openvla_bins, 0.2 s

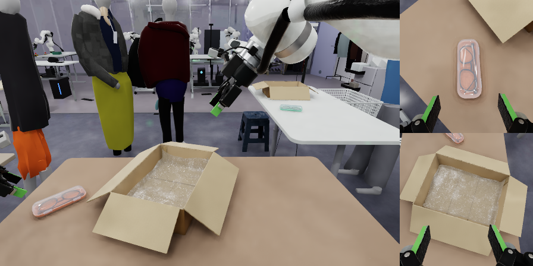R 39 -72 689, -61 72 33, 1 -40 92, 85. L -548 167 688, 44 54 72, 70 30 -65, 85. Camera 552, 0 -91 -41

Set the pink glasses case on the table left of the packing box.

done
